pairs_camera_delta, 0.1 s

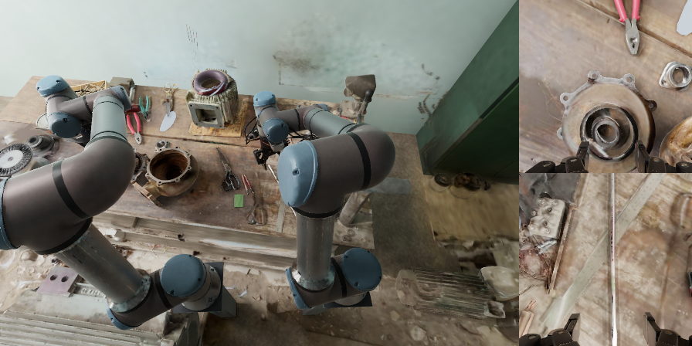R 56 -35 1137, 13 70 70, -92 35 -18, 67. L -580 -92 1050, 8 53 84, 95 -28 9, 51. Camera 1009, -2 -52 -85

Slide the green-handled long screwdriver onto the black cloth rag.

R: position x=+0 y=+5 z=+2 grip=-20 | L: position x=+0 y=+0 z=+0 grip=-1
